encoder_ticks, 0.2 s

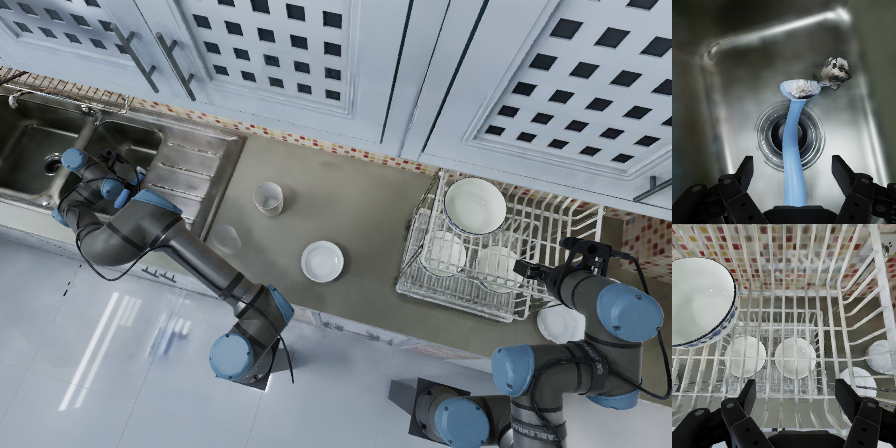R joints -73 -55 -111 -78 84 14, 374 -364 428, 47 0 -88, 1 -100 0, 88. L joints -23 -159 -51 -51 83 78, 492 1049 -105, 20 8 -98, -18 -98 -12, 88. Camera 62 36 1261, 33 9 -94, 26 -97 0
1213,1425,785,1155,3001,2208,88,1790,243,1468,1466,2993,2931,88

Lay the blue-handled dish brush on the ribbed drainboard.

1213,1425,785,1155,3001,2208,88,1791,240,1473,1462,2992,2933,88
